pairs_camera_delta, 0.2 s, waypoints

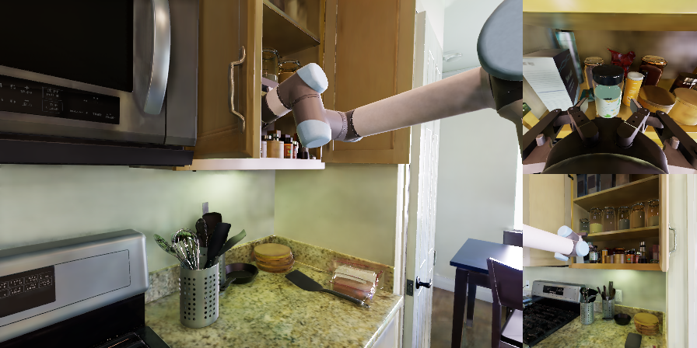R -69 -146 812, -69 31 65, 68 -1 73, 85. Camera 494, 2 -100 -4

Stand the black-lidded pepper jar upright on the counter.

position x=-12 y=+0 z=+8 rotation rx=-0.1 ry=-0.1 rz=+0.0
